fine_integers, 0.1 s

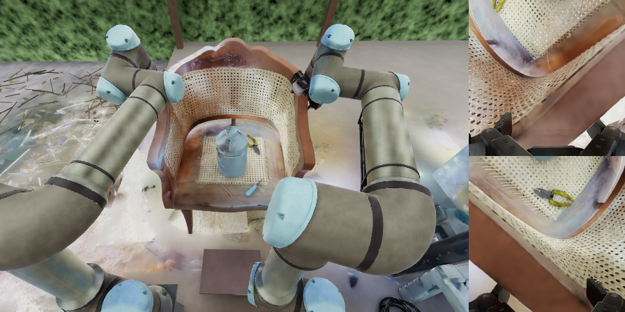R 650 -297 429, 42 2 -91, 73 59 35, 88. L 665 253 427, 42 -5 -91, -71 61 -36, 88. Camera -64 -24 930, 65 -1 -76, -1 -100 0
64960,-29690,42906,12414,24532,2988,8760,66508,25314,42734,-12028,24785,-3263,8760

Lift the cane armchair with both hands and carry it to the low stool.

65042,-29803,42797,12532,24275,3108,6178,66628,25400,42658,-12112,24554,-3478,6169
